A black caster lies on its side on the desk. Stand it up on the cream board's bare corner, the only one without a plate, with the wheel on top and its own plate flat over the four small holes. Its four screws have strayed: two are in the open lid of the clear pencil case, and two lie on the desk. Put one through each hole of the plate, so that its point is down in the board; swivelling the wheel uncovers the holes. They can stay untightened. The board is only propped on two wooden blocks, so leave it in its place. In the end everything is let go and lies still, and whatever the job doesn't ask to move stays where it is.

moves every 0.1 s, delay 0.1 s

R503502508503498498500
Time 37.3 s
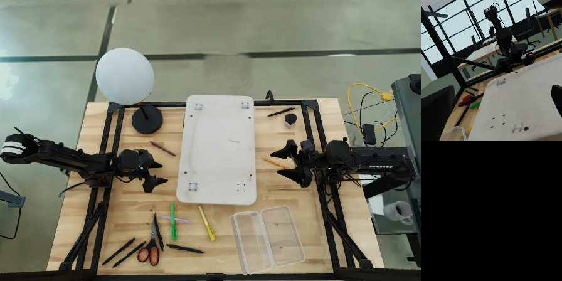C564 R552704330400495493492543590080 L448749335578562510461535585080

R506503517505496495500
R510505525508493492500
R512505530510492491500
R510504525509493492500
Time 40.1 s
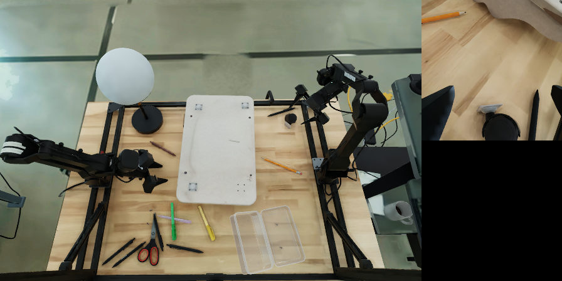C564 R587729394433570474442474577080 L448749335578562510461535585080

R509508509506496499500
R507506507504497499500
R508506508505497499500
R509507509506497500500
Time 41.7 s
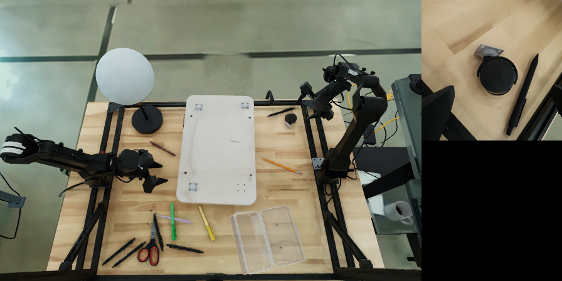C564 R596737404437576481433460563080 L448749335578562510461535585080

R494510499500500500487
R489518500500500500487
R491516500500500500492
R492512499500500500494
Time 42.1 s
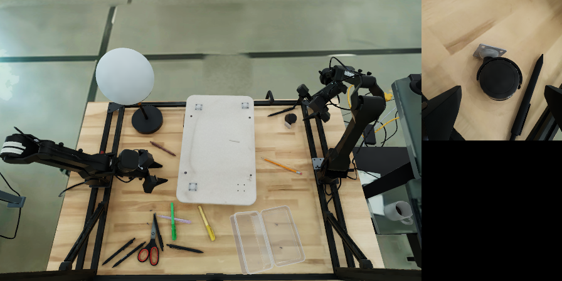C564 R593741403438576481433460563068 L448749335578562510461535585080

R492512498500501500494
R492512498
R494508499
R495506499
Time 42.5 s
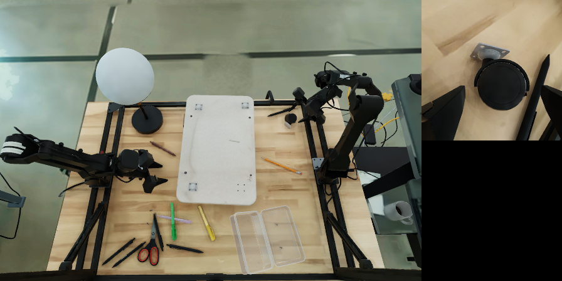C564 R590746403438576482433460563062 L448749335578562510461535585080

R495505499
R496505499
R497504499
R497504499
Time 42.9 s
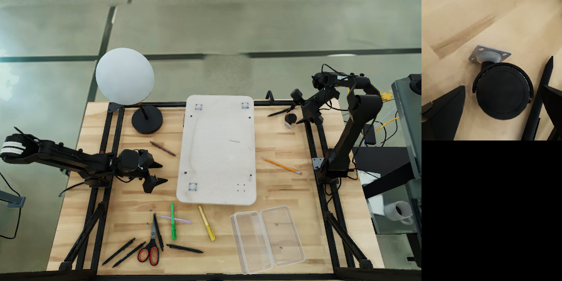C564 R589748402438576482433460563062 L448749335578562510461535585080

R497504499
R496504499
R498503499499500500468
R499501500500500500468
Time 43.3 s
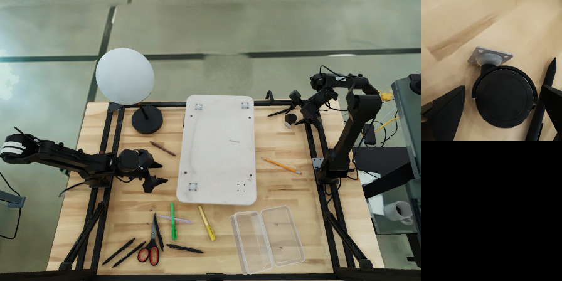C564 R588749402438576482433460563056 L448749335578562510461535585080

R500500500500500500479
R500500500500500501482
R500499501500500500482
R500500500500500500482
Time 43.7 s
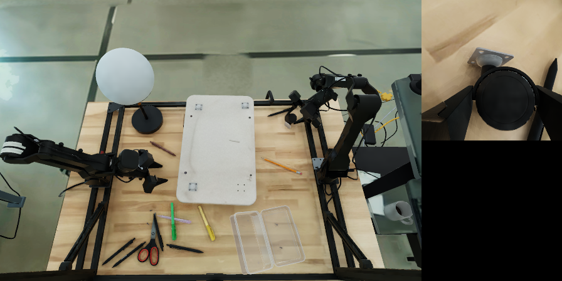C564 R587749402437576482433460563049 L448749335578562510461535585080

hold
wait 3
R500485500
R500470500
R500462500
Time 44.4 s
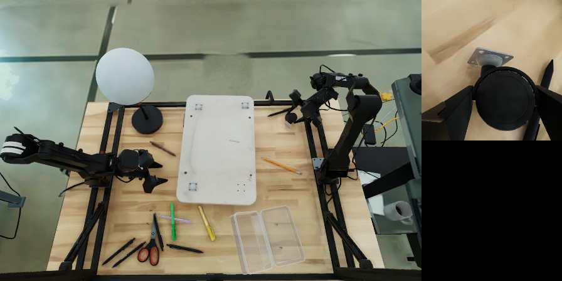C564 R587746402438576481433461563049 L448749335578562510461535585080

R500462500
R500478501
R500492501
hold
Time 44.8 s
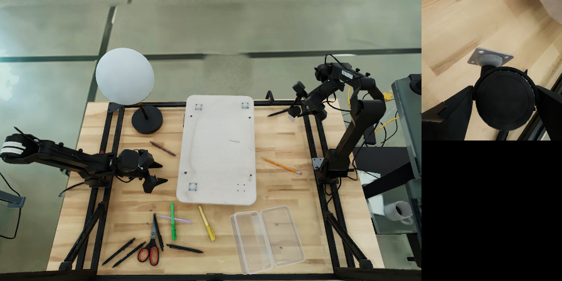C564 R587734402438576481433461563049 L448749335578562510461535585080

hold
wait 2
R495498493501497497490
R490497487503495495490
R485495478506491491490
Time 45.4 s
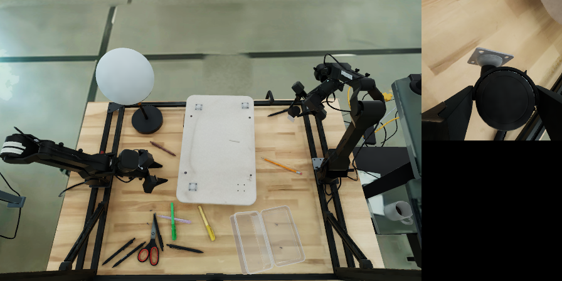C564 R586734401440577481431461561049 L448749335578562510461535585080

R481494473507489489490
R485495479505491492490
R486495480506492492490
R483494476508490491490
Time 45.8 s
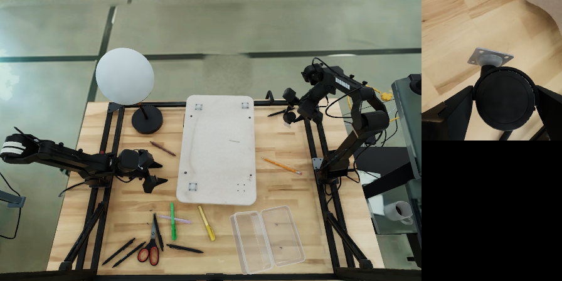C564 R580732392452586481419466548049 L448749335578562510461535585080

R485496480507491493490
R486496480507491494490
R483494476509489492490
R486495480507492494490
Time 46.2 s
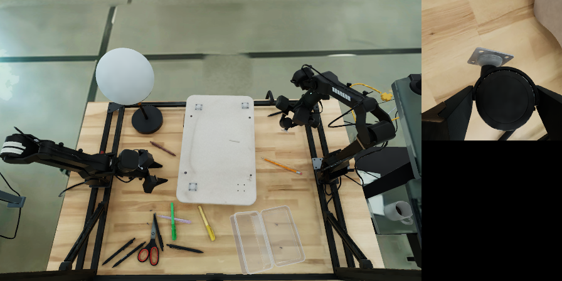C564 R574729383464592484410470532049 L448749335578562510461535585080

R487495481508493495490
R484494477510490493490
R486495480508492494490
R486495482509493495490
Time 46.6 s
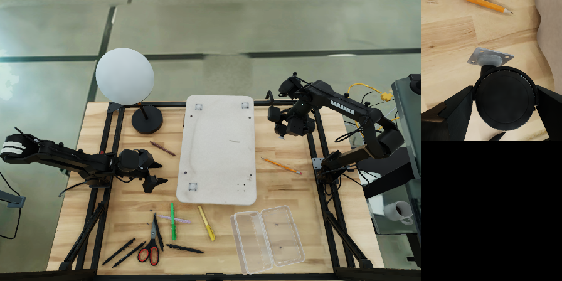C564 R568727374473596492405475517049 L448749335578562510461535585080

R482494477511491495490
R484495479510492496490
R486495480510494496490
R482493476512493496490
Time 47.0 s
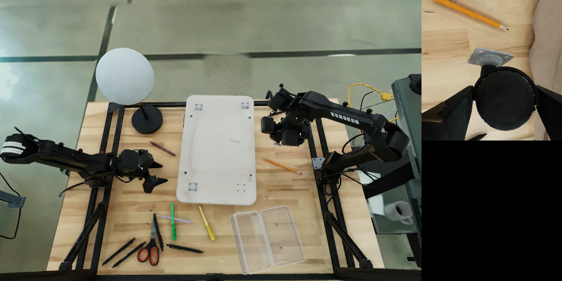C564 R562725366479598502402479503049 L448749335578562510461535585080

R484493479511493496490
R484494480511494497490
R481493476513494497490
R482494478512495497490
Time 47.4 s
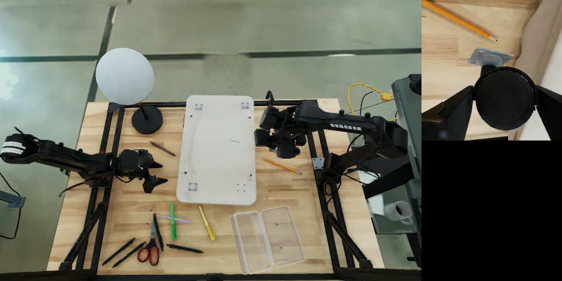C564 R555722357483597517402485490049 L448749335578562510461535585080

R483494478512495498490
R480492476514495498490
R481492476513495498490
R482493477513496499490
